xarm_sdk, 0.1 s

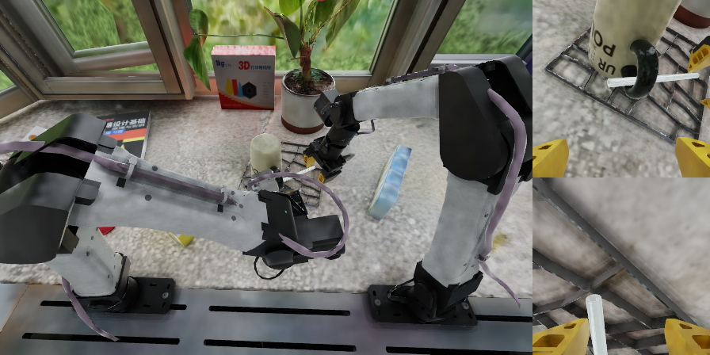R 339 -125 29, 3 24 -97, -83 -54 -16, 48. L 186 -5 100, 82 5 -56, 27 -92 30, 69. Camera -91 -2 560, 60 3 -80, 3 -100 -1
right.set_servo_cartesian([338.6, -125.5, 28.8, -170.8, 10.3, -55.2])
right.set_gripper_position(432)
left.set_servo_cartesian([185.9, -4.8, 99.6, 151.9, -50.4, 38.5])
left.set_gripper_position(620)

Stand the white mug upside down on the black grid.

right.set_servo_cartesian([360.6, -127.2, 82.7, -165.7, 9.1, -54.3])
right.set_gripper_position(435)
left.set_servo_cartesian([186.1, -4.6, 99.6, 152.1, -50.4, 38.4])
left.set_gripper_position(631)
